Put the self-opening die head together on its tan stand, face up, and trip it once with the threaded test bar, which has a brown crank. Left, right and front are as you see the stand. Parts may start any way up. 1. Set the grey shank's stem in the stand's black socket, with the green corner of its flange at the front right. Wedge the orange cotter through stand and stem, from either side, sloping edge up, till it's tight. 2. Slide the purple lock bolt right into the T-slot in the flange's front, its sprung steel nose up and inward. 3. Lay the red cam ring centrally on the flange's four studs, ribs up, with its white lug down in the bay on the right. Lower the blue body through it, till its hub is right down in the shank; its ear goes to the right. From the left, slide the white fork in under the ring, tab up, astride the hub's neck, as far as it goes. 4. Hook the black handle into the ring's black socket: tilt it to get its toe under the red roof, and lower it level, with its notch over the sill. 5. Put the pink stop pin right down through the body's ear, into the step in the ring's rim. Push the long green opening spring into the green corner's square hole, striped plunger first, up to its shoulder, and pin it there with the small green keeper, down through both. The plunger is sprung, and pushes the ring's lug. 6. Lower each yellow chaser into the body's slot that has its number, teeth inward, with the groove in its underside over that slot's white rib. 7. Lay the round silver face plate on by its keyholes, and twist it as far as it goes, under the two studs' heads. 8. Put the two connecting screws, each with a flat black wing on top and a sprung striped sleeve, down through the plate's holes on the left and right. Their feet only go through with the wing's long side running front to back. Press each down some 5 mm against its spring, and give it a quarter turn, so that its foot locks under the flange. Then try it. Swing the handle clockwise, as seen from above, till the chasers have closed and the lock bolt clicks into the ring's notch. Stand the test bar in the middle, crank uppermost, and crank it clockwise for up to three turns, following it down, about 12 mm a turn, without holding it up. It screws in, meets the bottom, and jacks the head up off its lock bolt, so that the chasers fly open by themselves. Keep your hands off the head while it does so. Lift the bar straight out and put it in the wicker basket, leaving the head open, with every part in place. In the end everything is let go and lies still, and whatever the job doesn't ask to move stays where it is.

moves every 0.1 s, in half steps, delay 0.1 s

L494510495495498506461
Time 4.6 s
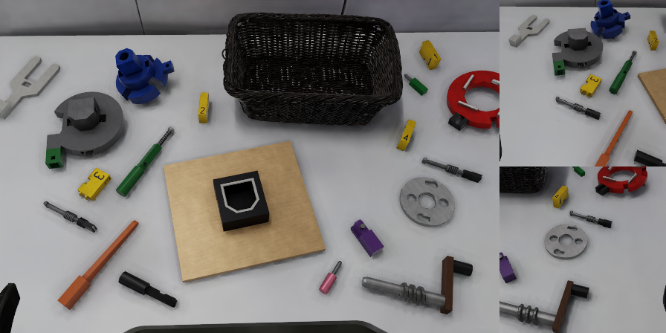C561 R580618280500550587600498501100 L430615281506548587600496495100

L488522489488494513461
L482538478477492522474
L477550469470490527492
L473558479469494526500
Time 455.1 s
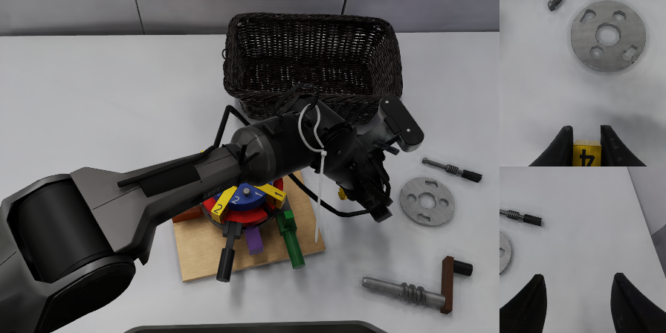C561 R593622307528567568596476484039 L544646329549584522539500408014

R460486523514478494500 L445460531499474501490
R453484525517474493500 L437454537500468500490
R445480525519470493500 L426454543500464500490
R440478524521468495500 L420460544499462501490
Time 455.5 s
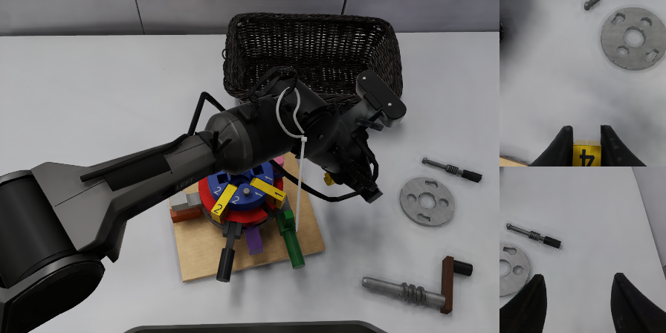C561 R587619311521560577596474494039 L536639333547584528552499415014

R444480520517472496500 L428472538497466503490
R439480517518470498500 L425482535496464504490
R430478515520466496500 L418488537496460504490
R441484512515470498500 L432494528497468506490
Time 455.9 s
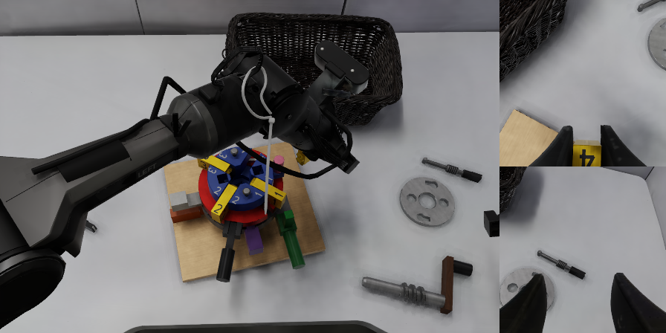C561 R576614314507550586596472509039 L524635339539585536570499428014

R435484506517468499500 L433498526499468504490
R425482502518464500500 L429500525499468504490
R435488500514470499500 L442500523497472503490
R432488495513468501500 L447502523499476501490
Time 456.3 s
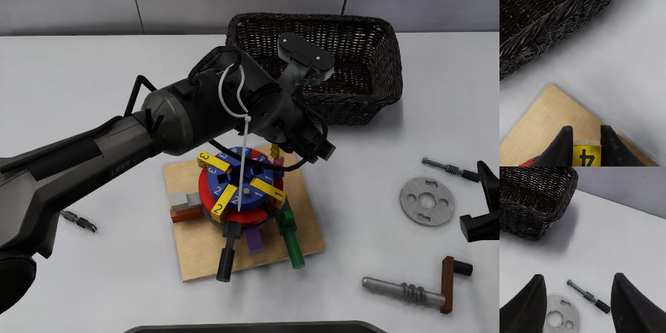C561 R566610315492542590593471522039 L515635342532586541580499440014

R424490491513466501500 L450504520500476503490
R436494491510470501500 L458504516500480503490
R430496485510468501500 L470508516500484503490
R421500480511464499500 L477514514501488501490
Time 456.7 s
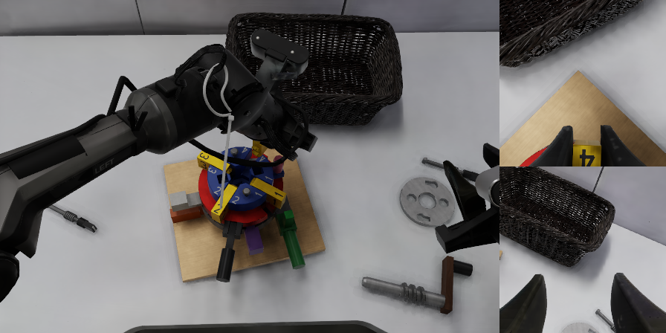C561 R555607313476536590588470536039 L509636343527586542585499447014

R428504481508468500500 L481514512501492501490
R427510477507466498500 L488520511
R421516471505464494500 L493520510
R428520473504468493500 L495518509
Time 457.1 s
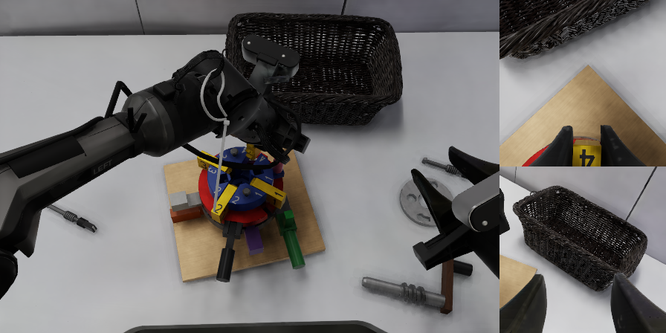C561 R545606310461531587582469548039 L508639344527586543586499449014

R426526466502466491500 L495512509
R430532464500466492500 L496508510
R437534465500470492500 L496504510
R444532466500472492500 L495504509
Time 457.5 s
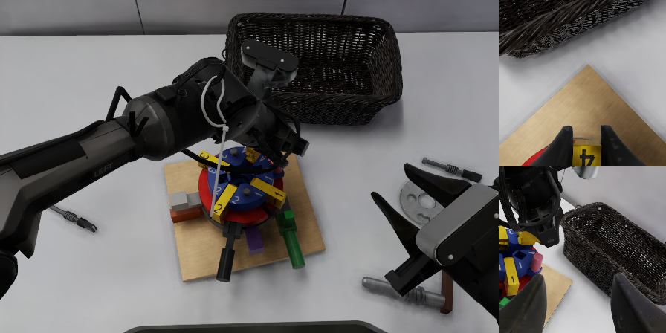C561 R535609305448530580572466560039 L508640343527586543586499449014

R455530470500476492500 L495504509
R462528474500480492500 L495504509
R468526476498484493500 L495504509
R476524481498488493500 L495506509
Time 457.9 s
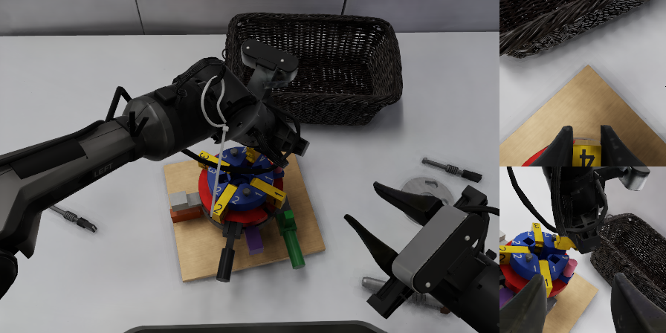C561 R529610301440531574564464567039 L508640344527586543586499449014

R481522485498490493500 L496504507
R484524485498490493500 L497506506
R482524484498490493500 L499506504
R482524484498490493500 L499506504
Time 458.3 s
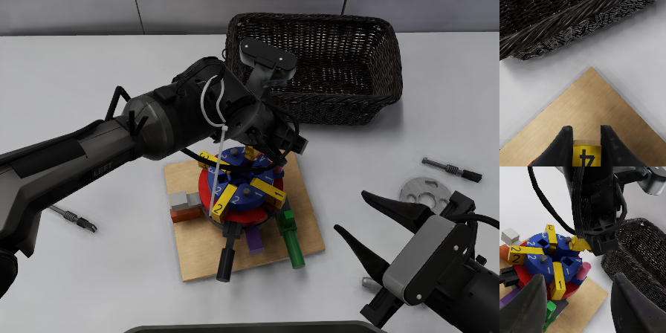C561 R526611299437531571561463570039 L508640344526586544586499449014

R482524484500490494500 L500504503
R487522488500492494500 L500504503
R491520492498494496500 L500504503
R494518495497496494500 L500502503
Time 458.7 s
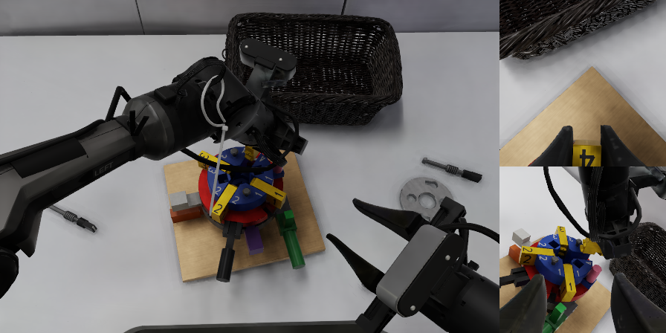C561 R524612298435531569558463572039 L508640344526586544586500449014

R496518496497496494500 L500502503
R496518496498498493500
R497518497
R499516499
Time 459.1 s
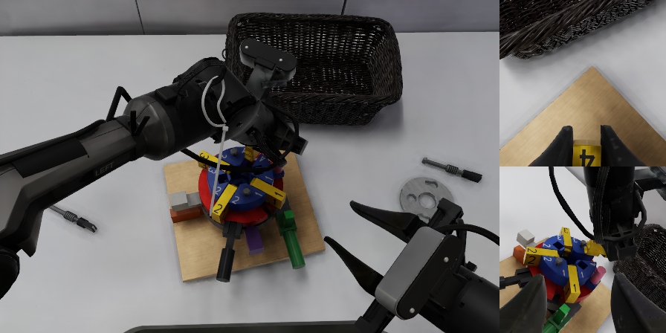C561 R524612297434531568558463573039 L507641344526586544586500450014

R499516499
R499516499
R499516499
R499516499
R499516499
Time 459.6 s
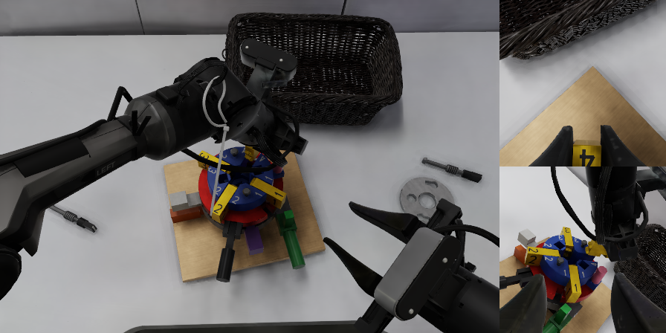C561 R524612297434531568558463573039 L508641345526586544586500450014

R500516500
R500516500
R500516500
R500516500 L497506500
R500516500 L497510500499498499490
R500516500 L499524501
R500516500 L500534500
R500516500 L500536497
